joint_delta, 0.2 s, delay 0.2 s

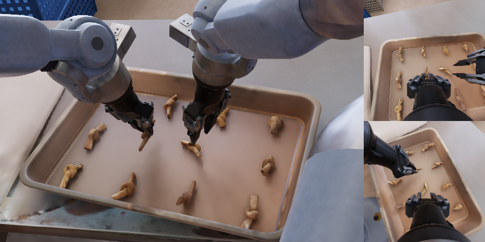R joints 49 72 -111 68 102 -39 -23, 627 -95 64, 16 22 -96, 79 -61 -1, 34. L joints 139 77 -84 -70 -144 35 -31, 650 14 51, 34 -13 -93, -36 -93 0, 15. Camera 0 -198 705, 71 15 -69, 11 -99 -11

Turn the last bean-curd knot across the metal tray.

R502515483485500506485501 L500501500500498499500497
